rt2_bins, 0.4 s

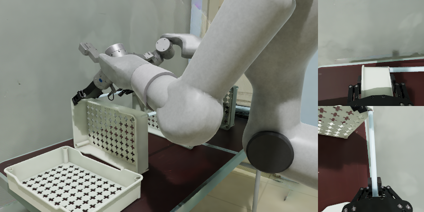R 592 -172 183, 61 42 -67, 79 -23 57, 10. L 616 14 190, 79 -21 -58, -26 -97 1, 57. Camera -20 687 411, 43 -86 -26, -89 -45 0

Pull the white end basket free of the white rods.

0 131 124 128 128 128 128 255 130 124 128 128 128 128 197
